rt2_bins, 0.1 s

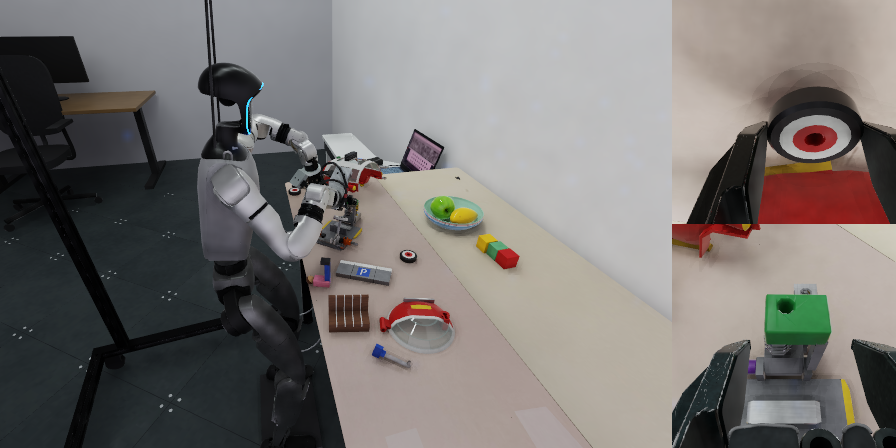R 312 41 100, 55 67 -51, 77 -63 0, 52. L 263 262 32, 23 12 -97, -40 92 2, 48. Camera 69 -845 587, 20 83 -53, 97 -23 0

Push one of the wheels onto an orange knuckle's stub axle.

0 127 128 128 128 128 128 92 128 128 128 128 128 128 242
